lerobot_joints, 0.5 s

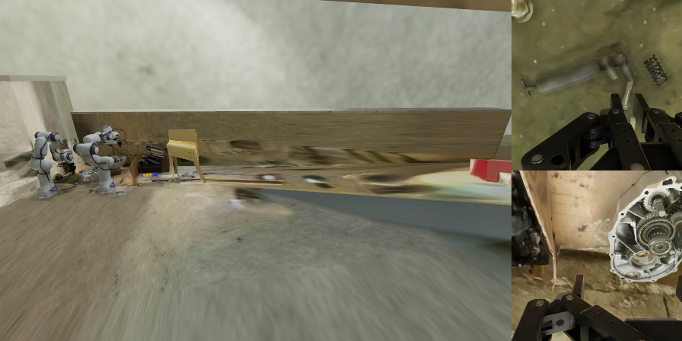R joints -3 -63 -8 -160 -4 127 -8, 352 -363 418, 51 -1 -86, 1 100 -1, 88. L joints -23 20 20 -136 -15 157 106, 520 296 47, 5 2 -100, 99 -14 4, 17. Camera -2819 -1555 1229, 92 -17 -36, -19 -98 0
{"right_j1.pos": -2.9, "right_j2.pos": -63.5, "right_j3.pos": -8.2, "right_j4.pos": -159.7, "right_j5.pos": -3.7, "right_j6.pos": 127.0, "right_j7.pos": -7.9, "right_grip.pos": 100, "left_j1.pos": -23.3, "left_j2.pos": 20.2, "left_j3.pos": 20.0, "left_j4.pos": -135.8, "left_j5.pos": -14.9, "left_j6.pos": 157.5, "left_j7.pos": 106.2, "left_grip.pos": 19}

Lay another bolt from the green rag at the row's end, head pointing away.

{"right_j1.pos": -2.9, "right_j2.pos": -63.5, "right_j3.pos": -8.2, "right_j4.pos": -159.7, "right_j5.pos": -3.7, "right_j6.pos": 127.0, "right_j7.pos": -7.9, "right_grip.pos": 100, "left_j1.pos": -22.7, "left_j2.pos": 23.0, "left_j3.pos": 19.3, "left_j4.pos": -134.2, "left_j5.pos": -16.0, "left_j6.pos": 158.8, "left_j7.pos": 106.9, "left_grip.pos": 20}
